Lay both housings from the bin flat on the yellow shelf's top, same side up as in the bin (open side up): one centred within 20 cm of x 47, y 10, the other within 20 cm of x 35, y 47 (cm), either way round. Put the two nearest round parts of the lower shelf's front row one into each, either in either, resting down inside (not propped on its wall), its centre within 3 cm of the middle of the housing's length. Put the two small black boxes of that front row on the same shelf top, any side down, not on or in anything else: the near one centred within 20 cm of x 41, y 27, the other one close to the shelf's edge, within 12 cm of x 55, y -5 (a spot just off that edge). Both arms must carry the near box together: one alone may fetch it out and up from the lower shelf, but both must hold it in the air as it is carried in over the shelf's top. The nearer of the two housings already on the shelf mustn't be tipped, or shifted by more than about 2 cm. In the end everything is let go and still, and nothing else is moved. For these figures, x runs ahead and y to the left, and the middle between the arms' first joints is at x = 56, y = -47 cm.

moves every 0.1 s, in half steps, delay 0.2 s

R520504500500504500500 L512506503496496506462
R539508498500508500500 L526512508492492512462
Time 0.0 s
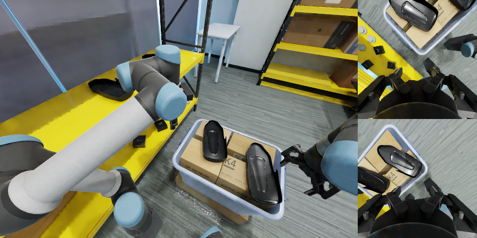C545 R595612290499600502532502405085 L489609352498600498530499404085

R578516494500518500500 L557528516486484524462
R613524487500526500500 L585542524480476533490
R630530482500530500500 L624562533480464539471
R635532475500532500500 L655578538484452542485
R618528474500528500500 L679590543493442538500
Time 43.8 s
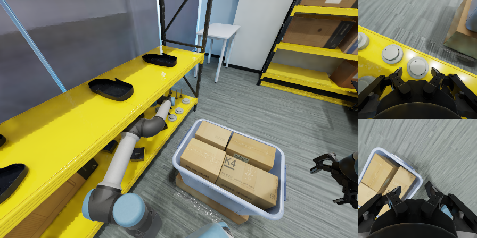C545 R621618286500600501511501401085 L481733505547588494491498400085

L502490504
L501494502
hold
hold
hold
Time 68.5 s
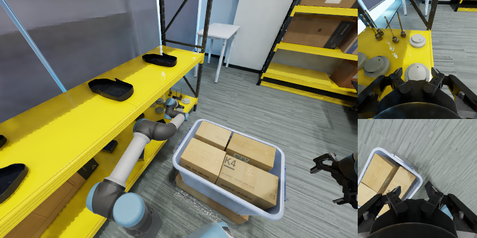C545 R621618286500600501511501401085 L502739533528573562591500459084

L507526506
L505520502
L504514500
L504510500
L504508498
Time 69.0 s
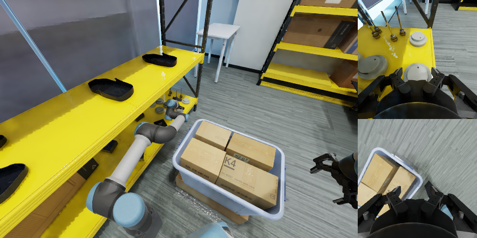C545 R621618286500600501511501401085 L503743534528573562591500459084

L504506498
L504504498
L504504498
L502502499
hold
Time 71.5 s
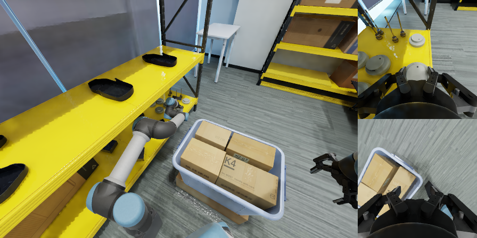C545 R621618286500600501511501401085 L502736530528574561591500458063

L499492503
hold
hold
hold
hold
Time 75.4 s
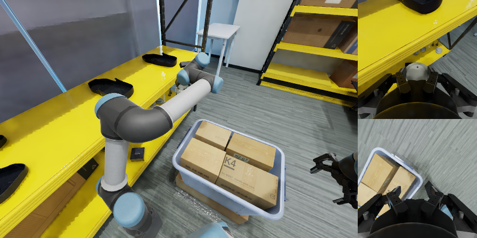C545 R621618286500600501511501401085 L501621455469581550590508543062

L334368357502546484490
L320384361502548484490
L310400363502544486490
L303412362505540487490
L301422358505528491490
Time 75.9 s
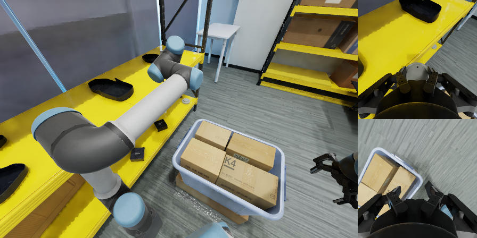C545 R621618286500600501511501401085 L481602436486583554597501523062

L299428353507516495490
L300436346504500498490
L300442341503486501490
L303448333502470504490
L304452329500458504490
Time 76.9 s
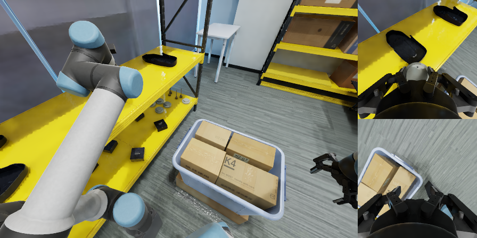C545 R621618286500600501511501401085 L422583390483582554594498533062

L321466304499406503490
L327468297499398503490
L331468293499394503490
L339472285499386503490
L346474282499382503490
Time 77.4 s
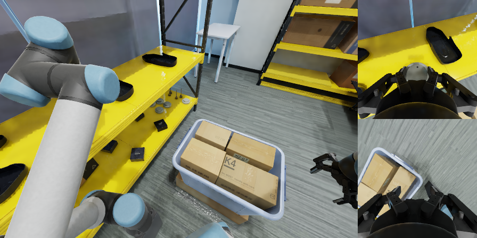C545 R621618286500600501511501401085 L394579362459583538570501571062

L355476278499376503490
L364478278499374503490
L375482278497372503490
L383486281496372506490
L392490281494372507490
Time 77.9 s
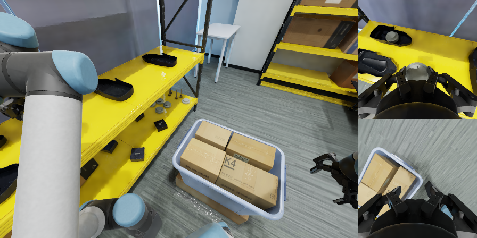C545 R621618286500600501511501401085 L369575327444583502509503600062

L396494281492372508490
L403502281491372510490
L405508282490372513490
L411528290490376517490
L417544298489382520490
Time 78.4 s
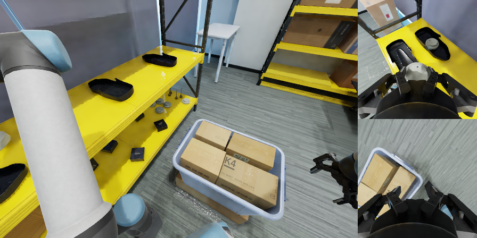C545 R621618286500600501511501401085 L354574298451580467450505587062

L432568333488402518490
L447586366490422517490
L467586410494450511490
L482580445496470506490
L491556469497484503490
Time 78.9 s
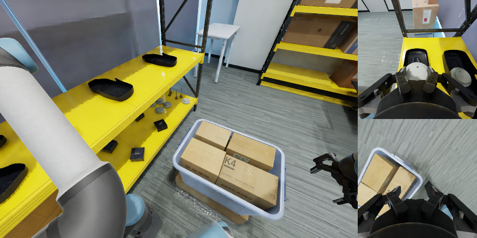C545 R621618286500600501511501401085 L342583269472574439410502543062

L497536484498492501490
L499520492
L501510493
L500504496
L500502496
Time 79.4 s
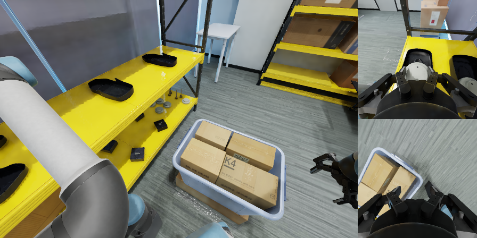C545 R621618286500600501511501401085 L341590266475573436407501537062

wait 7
L504516500
L505532498
L505558498
L505578498
L504580500
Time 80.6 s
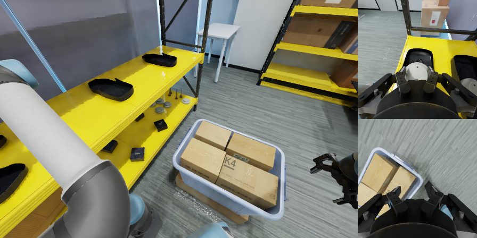C545 R621618286500600501511501401085 L341592265475573436407501537062

L503574501
L501562502
L501550502
L501534502
L501522502
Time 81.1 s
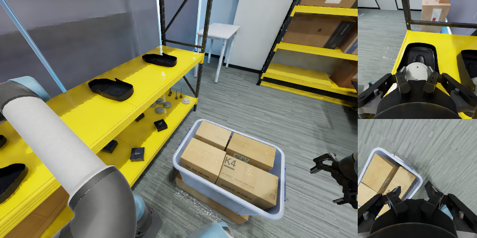C545 R621618286500600501511501401085 L341603265475573436407501537062

L499512503
L499506503
hold
hold
hold
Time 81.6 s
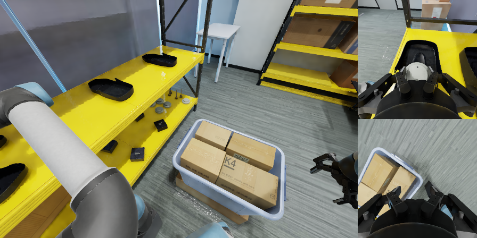C545 R621618286500600501511501401085 L341606265475573436407501537062

hold
R485504511499490503475 L501500502500500500523
R470510522498480505475 L500500500500500500523
R436524548496458511475 L500480500500500500523
R406536570493440514490 L500462500500500500523
R372548596493418518488 L508422514499504498522
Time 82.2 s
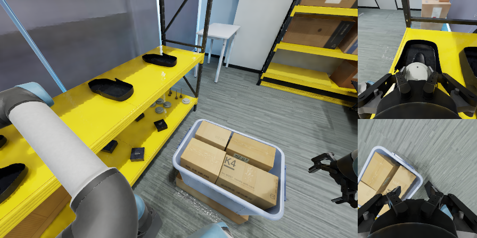C545 R619619288498600501516501401072 L341606265475573436407501537062

R344558613495402522500 L516388526498508495508
R326566625495392524500 L545378567490522483500
R315570630498388525500 L571376606485536472500
R309572633500386524500 L596398641479550463500
R307574632502386523500 L615416666477558458500
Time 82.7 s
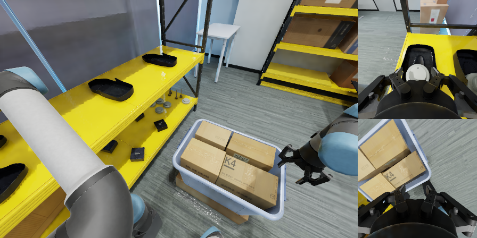C545 R601625302490599496554502416060 L344594269475573436409504541085

R305574633505386522500 L625438679473564459500
R304576631507386521500 L633452686473566459500
R302574632511388519500 L636464689470568463500
R302574632513388520500 L639470690469568465500
R302576630517390519500 L636476683469568470500
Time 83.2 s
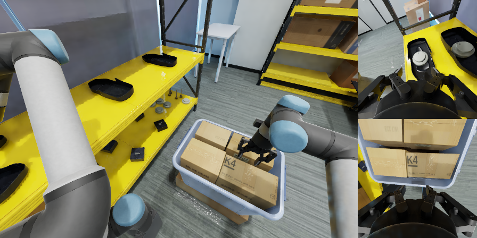C545 R573636322483598489591511460060 L360583294470571436428527564085

R302576630519390518500 L633480677472566475500
R301578628522390514500 L619484655474560481500
R302578625524392514500 L607488637478552486500
R302582625526392510500 L585492607483542490500
R301584623526394510500 L565494583486532493500
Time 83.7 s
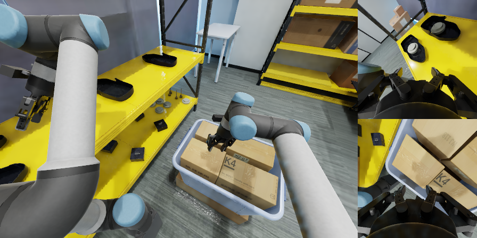C545 R544647341481597487596521518060 L380579321459567438459547578085

R303588623528396509500 L544496555491522495500
R303592623529396507500 L525498533494512496500
R306602619531400506500 L513498518497506497500
R308610616530402504500 L506498508
R315624611529406502500 L502498505
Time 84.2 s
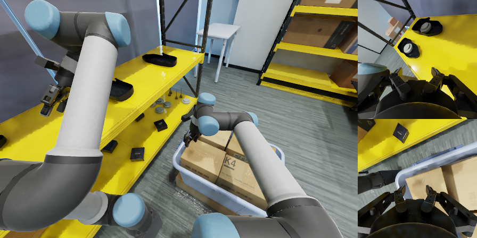C545 R514660360483598490571519568060 L389578332452564441473554580085

R321634606527408501500
R331648601526410499500
R335656597526412499500
R341664595527412497500
R344670591528412494500
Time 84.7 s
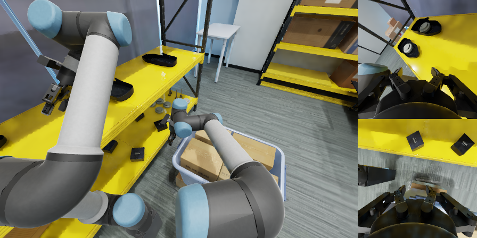C545 R487679377484599497529508595060 L390578333452564441474554580085

R345672589529410487500
R344672587531410482500
R339664587533408470500
R333656587535406460500
R335638582537408451500
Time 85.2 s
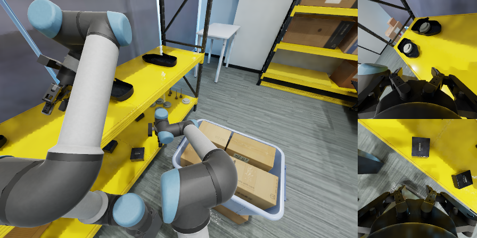C545 R464703391489599505483493598060 L390578333452564441474555580085

R339622576537412444500
R356600566535424445500
R374582556532434449500
R400562542525450458500
R423546530520462467500
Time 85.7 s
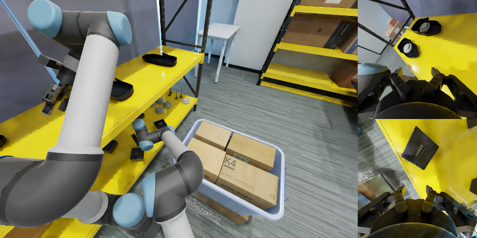C545 R440723403507597522438486578060 L390578333452564441474555580085

R449530518513476479500
R469518509508486488500
R483512505504492494500
R492508501
R496506500
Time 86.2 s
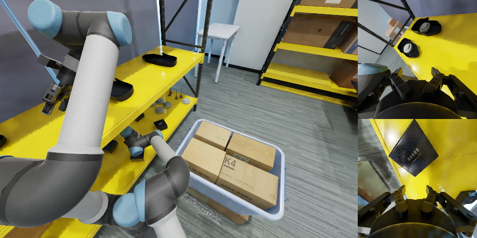C545 R430729408517593534423490563060 L390578333452564440474555580085

R497504499
R498504501
hold
hold
hold
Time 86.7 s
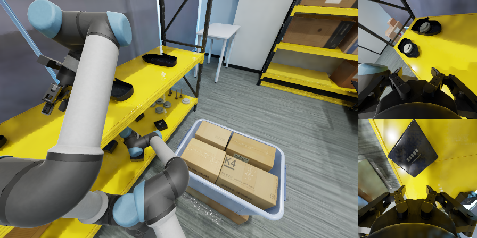C545 R429730408517592535422491562060 L390578333452564440474555580085

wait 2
R503518497502504499500
R504536494504506498500
R504564494504506498500
R504586494
R498586490
R493580484
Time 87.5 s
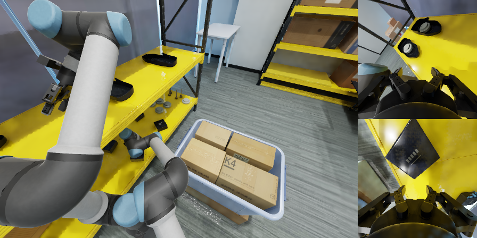C545 R429734408518592536423490563060 L390578333452564441474554580085

R485558476498500501500
R480538470495498502500
R473524453487494506500
R466514438480490509500
R460510424474486511500
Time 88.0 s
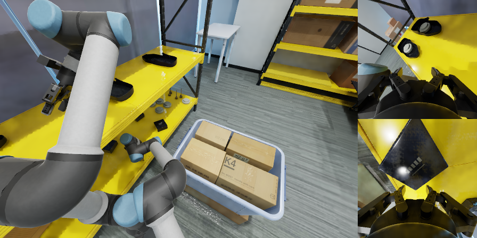C545 R428744405518592535424490564060 L390578333452564441474554580085

R456502415473484512500
R453498409474482511500
R453496405476482511500
R454494402478482510500
R456494401480482509500
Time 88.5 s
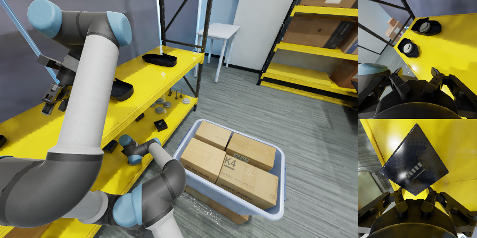C545 R422746395511596525420494559060 L390578333452564441474554580085

R458492400484482507500
R460492400485482506500
R462492399487482506500
R462492399489482505500
R463492398489482505500
